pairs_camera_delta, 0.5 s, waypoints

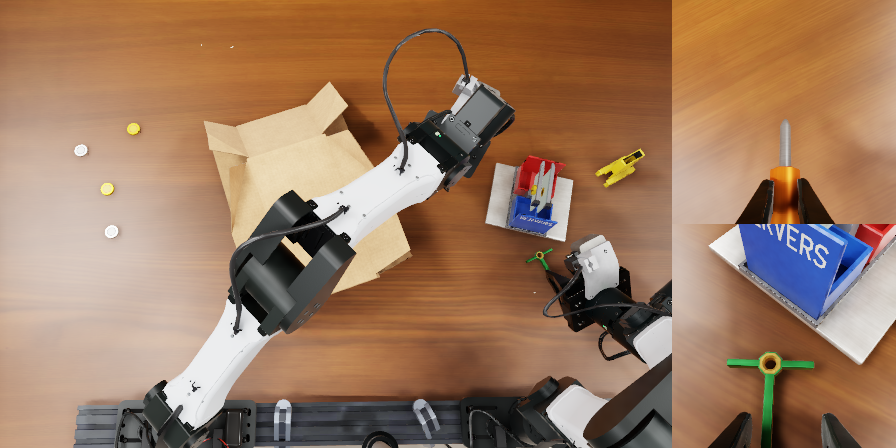R 356 76 894, -32 -42 85, 90 -43 12, 35. L 187 -143 919, 22 -30 93, 88 47 -6, 13. Camera 896, 0 -30 -95

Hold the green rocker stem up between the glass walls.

R: position x=-6 y=+11 z=+6 rotation rx=-2.2 ry=-0.8 rz=+0.4 grip=-1 | L: position x=+19 y=+36 z=-20 rotation rx=-5.5 ry=+19.4 rz=+37.6 grip=-13
